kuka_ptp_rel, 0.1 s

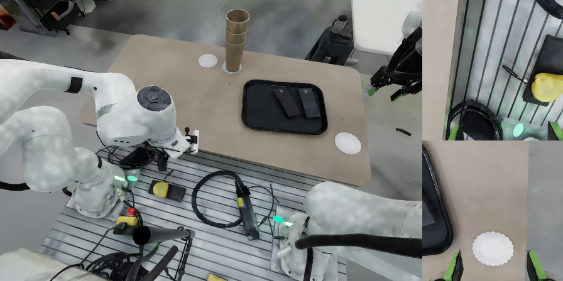R joints -25 -10 9 -127 3 114 -15, 463 -533 166, -4 5 -100, -2 -100 -5, 71. L joints -49 -33 -21 -166 -9 126 13, 115 154 35, -3 15 -99, -95 -31 -2, 87. Camera -104 -95 703, 43 13 -89, 26 -97 -2

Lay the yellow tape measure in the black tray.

R: PTP_REL {A1 -0.41, A2 0.11, A3 -0.44, A4 0.61, A5 -0.07, A6 -0.50, A7 0.22}
R: GRIP(71.4)
L: PTP_REL {A1 -1.78, A2 2.91, A3 -2.15, A4 -0.22, A5 -1.40, A6 1.66, A7 -1.61}
L: GRIP(86.6)
